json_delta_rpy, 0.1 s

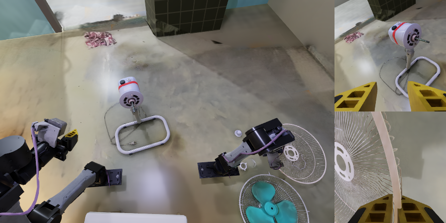R 75 -632 102, -1 -43 -90, 2 90 -43, 2. L 90 285 553, 85 -30 -43, -43 -88 -22, 35. Camera -165 -34 1088, 49 -3 -87, -7 -100 -1

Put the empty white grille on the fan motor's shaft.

{"right": {"position": {"x": 0.0, "y": -1.0, "z": 0.9}, "rotation": {"roll": -0.2, "pitch": -0.1, "yaw": -0.1}, "grip": 0.00}, "left": {"grip": 0.36}}
